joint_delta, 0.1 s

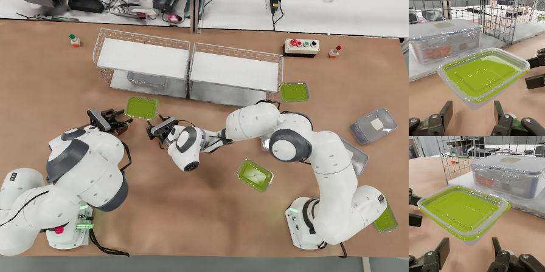R joints 31 64 40 -90 -144 131 131, 428 184 25, 74 52 -43, 56 -83 -5, 61. L joints 92 -51 -123 -159 -160 95 140, 442 320 26, 61 -67 -42, -73 -68 5, 60. Camera -2 0 1176, 29 -5 -95, 1 -100 5

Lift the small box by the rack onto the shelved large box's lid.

R518527498550504513481500 L514529474516493538526501
